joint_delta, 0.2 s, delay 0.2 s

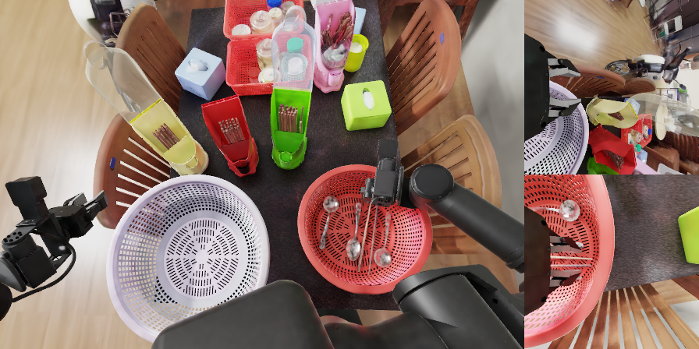R joints 20 -57 4 -113 -127 33 -80, 250 -378 69, -3 -14 -99, -54 -83 14, 36. L joints -18 95 -26 -127 102 29 24, 452 323 301, 68 -18 -71, -26 -97 0, 47. Camera 131 -68 937, 34 -2 -94, -32 -94 -10

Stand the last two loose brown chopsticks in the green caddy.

R461503579563550478567501 L500500500500500500500499
